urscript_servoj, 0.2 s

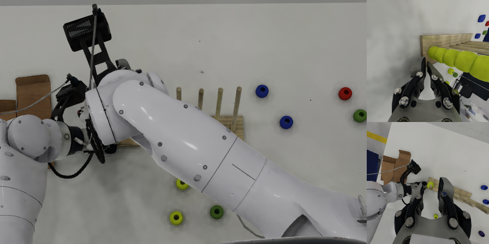R joints -12 -105 29 -47 -48 36 61, 583 135 236, 56 18 -81, 30 -95 0, 34. L joints 30 -81 -79 -22 39 -22 -62, 544 159 18, 21 -64 -74, -7 -77 64, 0. Camera 190 40 1052, 35 -3 -94, -8 -100 0
servoj([-0.2100, -1.8352, 0.5133, -0.8259, -0.8320, 0.6243, 1.0640]) # right
rq_move(181) # right
servoj([0.5196, -1.4198, -1.3759, -0.3753, 0.6779, -0.3906, -1.0867]) # left
rq_move(255) # left

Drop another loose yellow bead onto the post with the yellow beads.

servoj([-0.2295, -1.7530, 0.4848, -1.0035, -0.8503, 0.6909, 1.1496]) # right
rq_move(180) # right
